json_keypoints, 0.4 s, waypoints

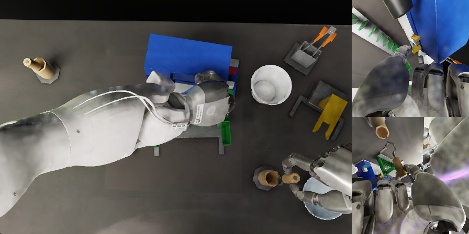R 298 -210 202, -8 56 -82, -97 -24 -6, 16, tips -49 -75 197, -47 -98 196, -29 -70 100, -9 -76 95, 8 -85 85. L 478 -61 120, 53 -12 -84, 16 -96 24, 33, tips -47 76 195, -45 116 195, -23 78 97, -4 79 91, 17 85 83. Camera 302 11 866, 16 1 -99, 4 -100 -1
{"right": {"points": [307.9, -276.7, 300.7, 315.2, -205.2, 202.9, 280.4, -213.8, 200.7], "thumb": [-48.7, -75.2, 196.5], "index": [-47.0, -97.7, 196.4], "middle": [-29.2, -70.4, 100.1], "ring": [-9.1, -75.5, 95.1], "little": [8.5, -84.8, 84.6]}, "left": {"points": [415.2, -46.1, 221.3, 482.7, -86.5, 126.8, 474.1, -35.5, 113.9], "thumb": [-46.7, 76.1, 194.6], "index": [-44.8, 116.3, 194.6], "middle": [-23.5, 77.7, 97.2], "ring": [-3.6, 78.7, 90.6], "little": [16.5, 85.4, 83.3]}}

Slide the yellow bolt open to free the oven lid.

{"right": {"points": [307.9, -277.6, 300.4, 307.6, -208.0, 202.1, 288.2, -212.7, 200.8], "thumb": [-48.8, -74.9, 196.7], "index": [-47.0, -97.8, 196.5]}, "left": {"points": [415.3, -47.8, 211.2, 482.4, -86.5, 116.3, 474.6, -39.4, 104.4]}}
